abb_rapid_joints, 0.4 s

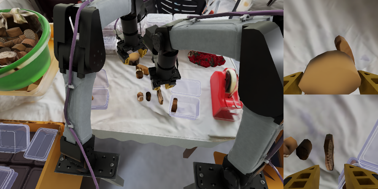R joints 37 108 82 -59 0 22, 290 -6 76, 7 5 -100, 27 -96 -3, 28. L joints -15 126 115 -77 0 -55, 421 122 99, 3 0 -100, 64 -77 2, 64. Camera -83 7 548, 57 11 -82, 11 -99 -5
T_ROB_R: MoveAbsJ [37.5,107.6,81.9,-59.3,0.0,21.9], vmax, fine, tool0;
T_ROB_R: g_MoveTo 28.2;
T_ROB_L: MoveAbsJ [-14.5,126.4,115.1,-77.2,-0.4,-54.5], vmax, fine, tool0;
T_ROB_L: g_MoveTo 63.8;

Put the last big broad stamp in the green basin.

T_ROB_R: MoveAbsJ [37.8,108.2,83.0,-60.0,-0.3,22.7], vmax, fine, tool0;
T_ROB_R: g_MoveTo 27.9;
T_ROB_L: MoveAbsJ [-2.2,115.6,125.5,-90.7,-5.2,-41.3], vmax, fine, tool0;
T_ROB_L: g_MoveTo 23.4;
